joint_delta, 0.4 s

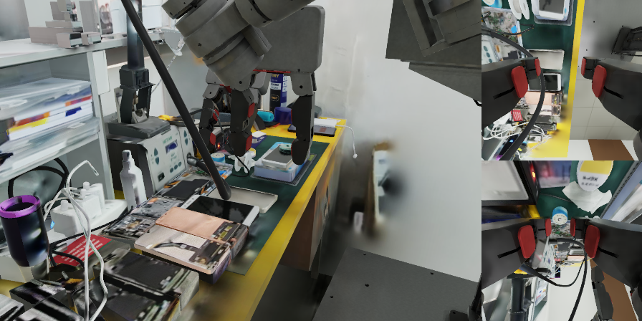R joints 1 95 91 38 43 60 66, 508 6 51, -5 61 -79, -100 -8 0, 56. L joints -152 -97 158 -111 -70 122 -25, 290 155 132, -1 0 -100, -100 -8 1, 106. Camera -9 860 438, 43 -81 -39, -88 -47 0

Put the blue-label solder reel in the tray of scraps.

R470502497475500498500502 L500497502497499500494499
